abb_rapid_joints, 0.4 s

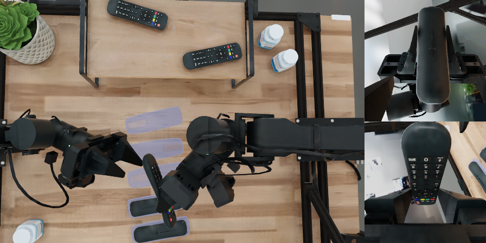R joints -2 93 72 -11 -47 -106, -113 -12 275, -72 60 -35, 17 -33 -93, 43. L joints 6 94 25 87 29 99, -44 57 261, -40 -88 26, 17 -35 -92, 79. Camera -1 3 851, 8 -9 -99, -1 -100 9
T_ROB_R: MoveAbsJ [-1.6,92.6,72.1,-10.7,-47.3,-105.6], vmax, fine, tool0;
T_ROB_R: g_MoveTo 42.5;
T_ROB_L: MoveAbsJ [6.0,93.5,25.4,86.6,28.6,99.1], vmax, fine, tool0;
T_ROB_L: g_MoveTo 79.2;

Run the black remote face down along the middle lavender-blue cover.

T_ROB_R: g_MoveTo 0.0;
T_ROB_L: MoveAbsJ [3.1,94.0,30.5,80.6,25.7,99.8], vmax, fine, tool0;
T_ROB_L: g_MoveTo 63.7;
